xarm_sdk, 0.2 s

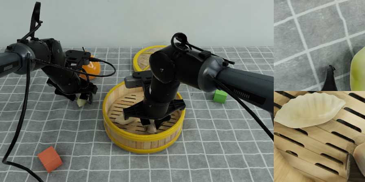R 386 2 44, 13 6 -99, 24 -97 -3, 23. L 511 205 19, 29 -15 -95, -30 -95 6, 54. Camera 16 41 503, 73 -1 -68, 0 -100 0
right.set_servo_cartesian([386.0, 1.7, 43.6, -178.3, -8.2, 13.7])
right.set_gripper_position(192)
left.set_servo_cartesian([511.4, 204.9, 19.0, 176.5, -18.7, -16.6])
left.set_gripper_position(462)

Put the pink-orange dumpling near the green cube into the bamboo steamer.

right.set_servo_cartesian([386.1, 6.5, 36.9, -177.8, -8.4, 14.4])
right.set_gripper_position(0)
left.set_servo_cartesian([511.4, 204.9, 19.1, 176.5, -18.8, -16.6])
left.set_gripper_position(473)
